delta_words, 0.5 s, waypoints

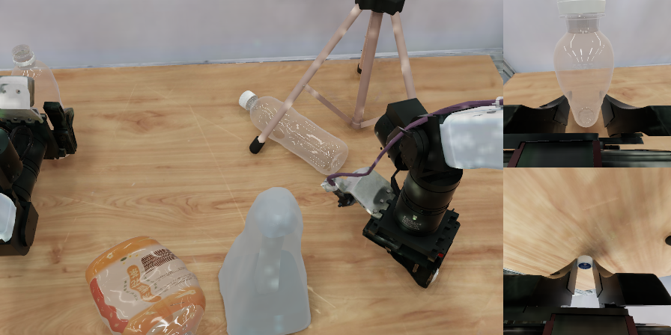R 238 684 406, -2 100 1, 56 0 83, 29. L -322 631 660, 3 -8 100, 100 -1 -3, 58. Camera 707, 0 76 65, 100 0 0

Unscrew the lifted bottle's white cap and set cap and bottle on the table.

R right 1 down 6 near 2 tipnear 1 cw 1 tipright 1 close 29 L away 1 tipaway 0 close 41
